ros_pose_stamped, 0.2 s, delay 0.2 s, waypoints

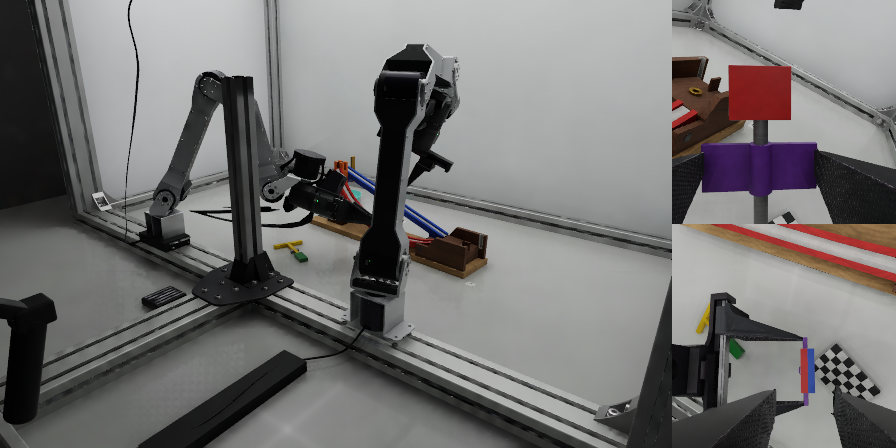R 288 -146 198, -16 35 -92, 23 -90 -38, 32. L 255 -107 111, 32 -92 -24, -85 -39 37, 62. Camera -594 -693 500, 72 59 -36, 63 -78 0
right_pose: {position: {x: 0.2881, y: -0.1455, z: 0.1984}, orientation: {x: -0.972, y: -0.128, z: 0.056, w: 0.188}}
right_gripper: {position: 0.0322}
left_pose: {position: {x: 0.2550, y: -0.1067, z: 0.1108}, orientation: {x: 0.718, y: -0.326, z: 0.423, w: 0.447}}
left_gripper: {position: 0.0616}

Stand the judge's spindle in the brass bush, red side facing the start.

right_pose: {position: {x: 0.2881, y: -0.1458, z: 0.1988}, orientation: {x: -0.972, y: -0.127, z: 0.056, w: 0.188}}
right_gripper: {position: 0.0321}
left_pose: {position: {x: 0.2563, y: -0.1076, z: 0.1140}, orientation: {x: 0.716, y: -0.325, z: 0.425, w: 0.448}}
left_gripper: {position: 0.0201}
